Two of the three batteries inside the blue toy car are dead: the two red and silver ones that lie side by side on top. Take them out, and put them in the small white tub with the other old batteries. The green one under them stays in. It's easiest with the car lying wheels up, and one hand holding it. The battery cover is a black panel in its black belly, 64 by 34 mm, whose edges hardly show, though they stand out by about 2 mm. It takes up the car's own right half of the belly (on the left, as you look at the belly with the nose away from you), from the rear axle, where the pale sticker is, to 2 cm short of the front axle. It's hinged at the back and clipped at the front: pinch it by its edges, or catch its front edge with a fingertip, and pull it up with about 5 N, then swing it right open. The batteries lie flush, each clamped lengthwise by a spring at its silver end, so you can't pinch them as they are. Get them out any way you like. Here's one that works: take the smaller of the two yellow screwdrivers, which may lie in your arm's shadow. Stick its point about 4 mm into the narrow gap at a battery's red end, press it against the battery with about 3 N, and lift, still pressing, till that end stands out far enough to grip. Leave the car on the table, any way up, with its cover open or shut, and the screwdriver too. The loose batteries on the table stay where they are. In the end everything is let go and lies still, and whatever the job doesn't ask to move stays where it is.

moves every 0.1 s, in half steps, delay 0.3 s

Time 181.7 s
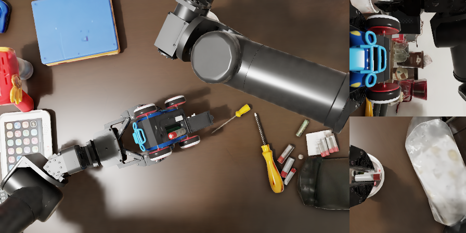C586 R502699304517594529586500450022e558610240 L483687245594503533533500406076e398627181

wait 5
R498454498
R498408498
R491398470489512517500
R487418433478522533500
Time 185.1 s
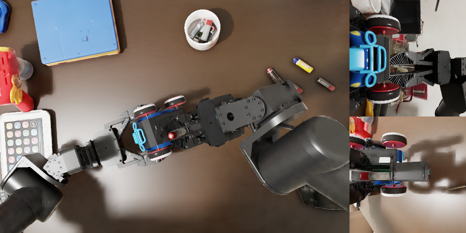C586 R485680240435573478532500405014e588632197 L483687245594504533533500406076e398627181

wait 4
R506492502
R514484505
R531466514
R543454520
R537462558502508492490
R526476591503514486490e480494549
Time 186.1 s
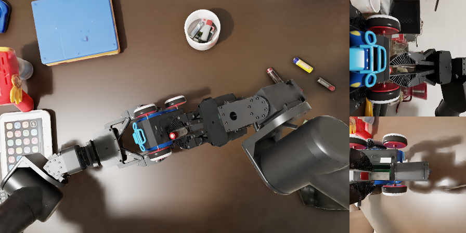C586 R488677241435572477533499405014e589632198 L483687245594503533533500405076e398627181

R512486617505518484490e465492568 L498496502521500521490
R508492623505518484490 L498492504542498542490
R510500625505518482490 L492482510554502547490
R508506625505518482490 L496478508556504543490
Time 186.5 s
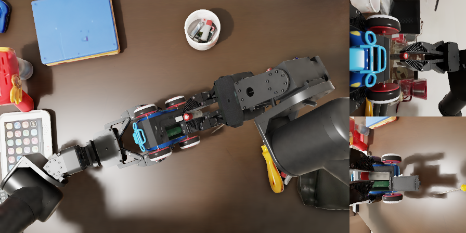C586 R494672259441579484523498403014e587628208 L484688245594510534533513406076e394623181

R508514623505518482490 L498482506556508543490
R510520621505518482490 L496482504554510543490
R510526615503518484490e453462568 L496484508554512541490
R509530611503518484490e449458564 L498486506556516539490e479474483
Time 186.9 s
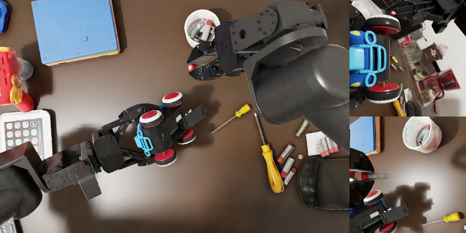C586 R496674281448585493512498401014e579624220 L482686246589525537520552417076e386615180

R506550574503512488490 L498490506554518541490e485480485
R500568538502504494490 L496492506554518541490
R502552506 L496496504552522541490
R500520498 L498498502552524541490
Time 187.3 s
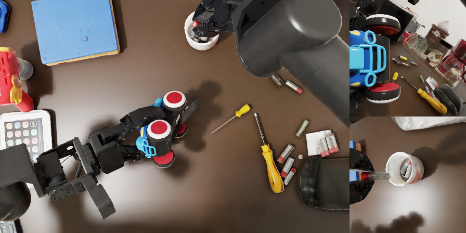C586 R498682302457590501500501400014e570619230 L481685247583538540487584448076e380608177

R496500500 L498500504550526540490
R498498500 L498502502550526540490
L496504504550528540490
L496506502548530540490
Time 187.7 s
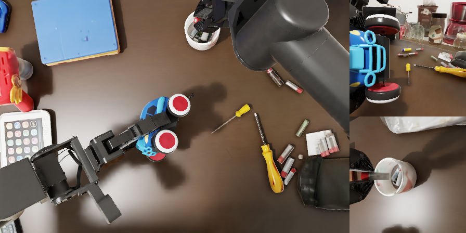C586 R499687302458591500499500400014e567619231 L480685248579546541458589482076e378606177

L496508506546532540490
L496510506546532540490
L496512506546534540490
L496514504544536540490
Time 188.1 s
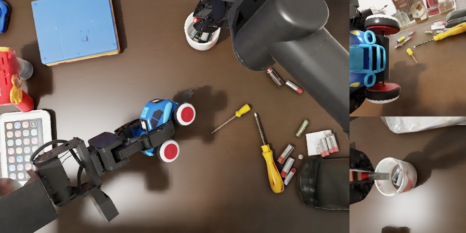C586 R499687302458591500500500400014e567619231 L479687248573554542434572523076e377604178

L498514506544536540490
L500514506544538540490
L500518502540538538490
L498520504540538538490
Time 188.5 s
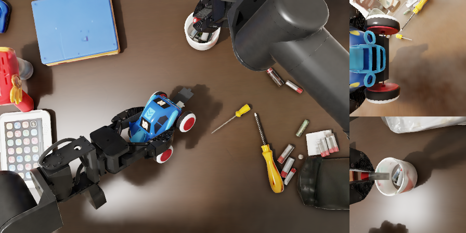C586 R498687302458591500500500400014e567619231 L478690249566561543428536559076e378604180

L500534504527526525490
L504546502513514511490
L500534500504504504490e512522495
L496514498e504512490
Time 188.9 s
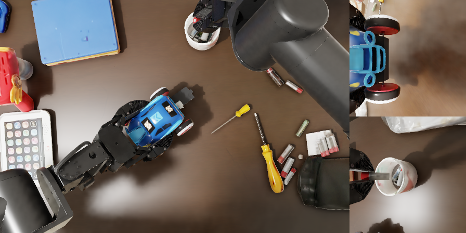C586 R498687302458591500500500400014e567619231 L478696250561566544442500581076e379606182

hold
hold
hold
hold
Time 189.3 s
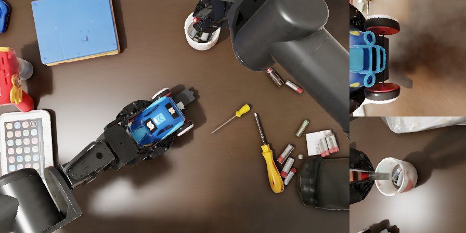C586 R498687302458591500500500400014e567619231 L477699250561566544443499582076e381608182

R498528500 L502514500
R496558500 L502528500
R498564494 L498532498
R498556492 L496526498
R498532496 L498520498
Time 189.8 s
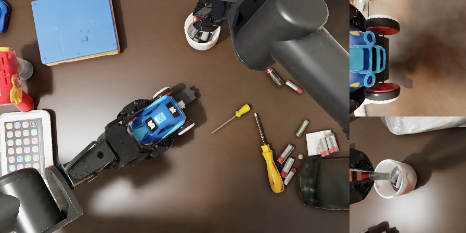C586 R498693303458591501500501400014e566620231 L478702250561566544443498582076e382610182

R498514494 L500516498
R498502496498500500514 L500510498500500500525
R498502498498500500511 L498506500500500500525
R498502498500500500509 L498504500500500500523
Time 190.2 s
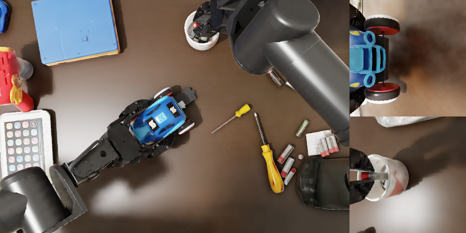C586 R498698303458591501500500400014e564621230 L478705250561566544443498582076e383611182

L496504498500500502512
L496504498
R502502498 L496504498
L498504498
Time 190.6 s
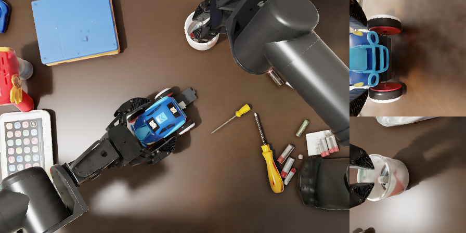C586 R497698302457590500500500400023e564621230 L478705250561566544443498582100e383612182

L498502498
hold
hold
hold
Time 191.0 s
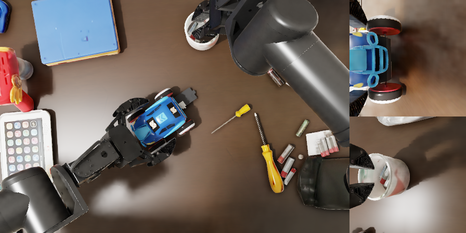C586 R497698302457590500500500400023e564621230 L478705250561566544443498582101e383611182

hold
R502476500 L490482494
R502452500 L481462487
R510438500 L477446485
R520434501 L483434489
R536436500 L484424491
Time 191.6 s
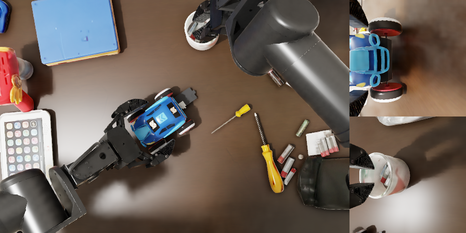C586 R498695301458591500500499400023e566621230 L476703248561566544443498582101e381608181

R542436496 L486420491
R546438494 L486418491
R546440492 L486416493
R528464497 L492448498
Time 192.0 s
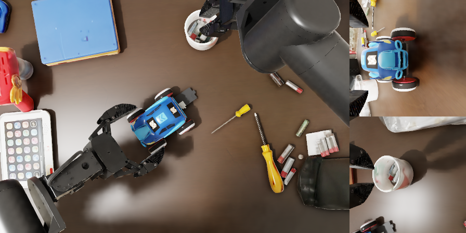C586 R506681300458591500500500400023e574619229 L471687245561566544443498582101e374598178

R508486500 L498480502
R496498500
hold
hold
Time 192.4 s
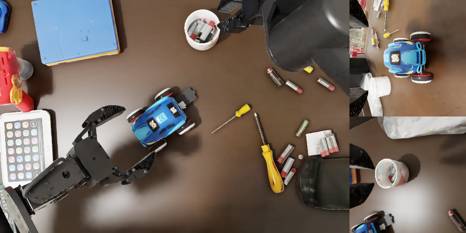C586 R511675300458591501500501400023e580617229 L470679245561566544443498582101e371591176

R496498500
hold
hold
hold
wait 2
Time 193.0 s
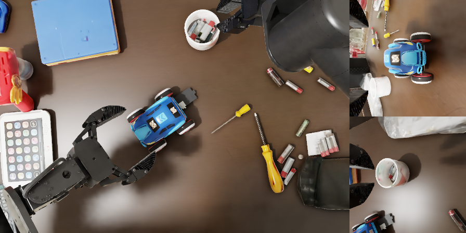C586 R510675300458591500500500400023e580617229 L470679245561566544443498582101e371591176

hold
hold
hold
hold
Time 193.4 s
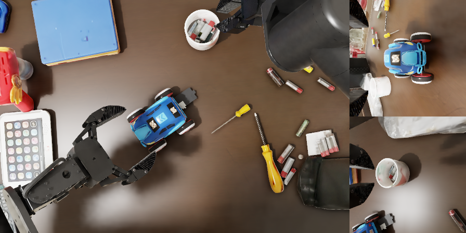C586 R510675300458591500500500400023e579617229 L470679245561566544443498582101e371591176

hold
hold
hold
hold
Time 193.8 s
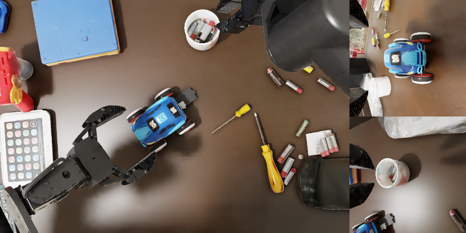C586 R510675300458591500500500400023e579617229 L470679245561566544443498582101e371591176

hold
hold
hold
hold
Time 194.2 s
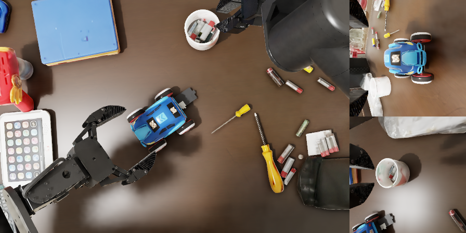C586 R510675300458591500500500400023e579617229 L470679245561566544443498582101e371591176

done
